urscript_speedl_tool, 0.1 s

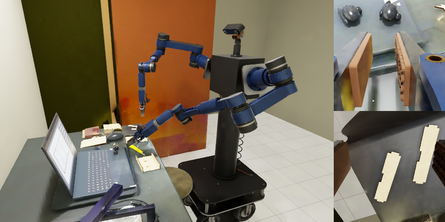R -169 538 1423, 0 100 -1, 0 -1 -100, 59. L -205 573 1058, -80 60 -5, -7 0 100, 17. Camera 641, 0 34 94, 100 0 0

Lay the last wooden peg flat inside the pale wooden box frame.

speedl(in_tool([0.000, 0.000, 0.000, 0.00, 0.00, 0.00]), a=5) # right
rq_move(51) # right
speedl(in_tool([0.120, 0.166, 0.138, -0.07, 0.13, 0.06]), a=5) # left
rq_move(194) # left
